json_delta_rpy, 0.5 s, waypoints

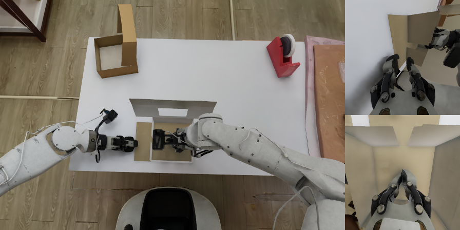R 371 -14 15, 1 51 -86, 100 -2 0, 0. L 361 129 30, 4 -83 -55, -1 -55 83, 19. Camera 231 -21 881, 28 0 -96, 0 -100 0

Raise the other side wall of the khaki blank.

{"right": {"position": {"x": -1.2, "y": -1.1, "z": -2.2}, "rotation": {"roll": -0.2, "pitch": 0.3, "yaw": -0.1}}, "left": {"position": {"x": -13.7, "y": 12.4, "z": -4.8}, "rotation": {"roll": 1.0, "pitch": 0.4, "yaw": -1.5}}}
